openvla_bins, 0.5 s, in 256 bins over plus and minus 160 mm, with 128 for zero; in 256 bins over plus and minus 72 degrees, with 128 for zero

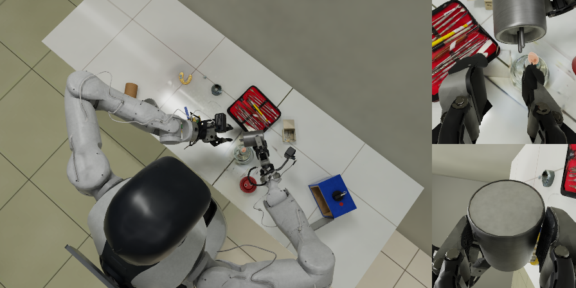R 169 -19 1201, -24 -94 24, 20 19 96, 64. L 53 -37 1195, 89 6 45, 4 98 -19, 31. Camera 1348, 0 -19 -98

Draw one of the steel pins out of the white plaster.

128 117 131 128 109 134 50 128 129 129 128 128 128 63
